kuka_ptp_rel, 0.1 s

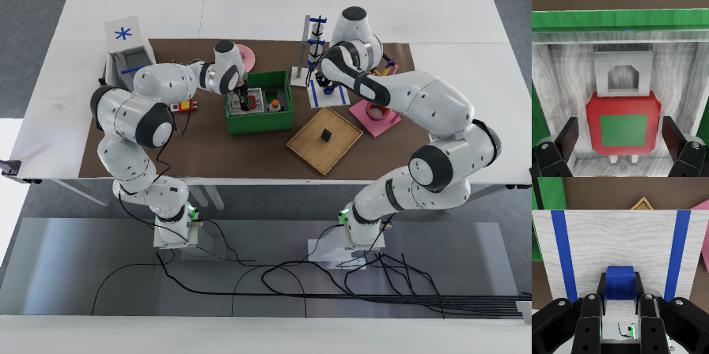R joints 31 -20 -7 -127 -3 109 20, 422 -232 256, 2 0 -100, 12 -99 0, 27. L joints -13 4 -23 -128 -9 139 -121, 471 102 90, 3 -18 -98, 99 11 1, 83. Camera -310 20 1193, 36 -1 -93, 1 -100 1

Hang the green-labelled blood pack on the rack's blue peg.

R: GRIP(0.2)
L: GRIP(77.9)
